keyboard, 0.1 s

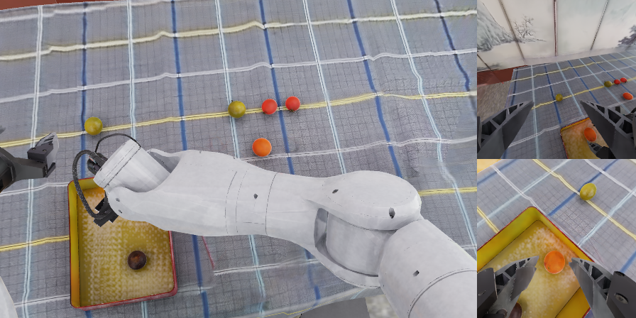R -215 848 296, -32 91 26, 61 -1 79, 56. L -332 663 331, 11 59 80, 99 1 -14, 79. Camera 901, 0 92 40, 100 0 0

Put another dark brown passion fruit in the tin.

R> d6 r9 w1
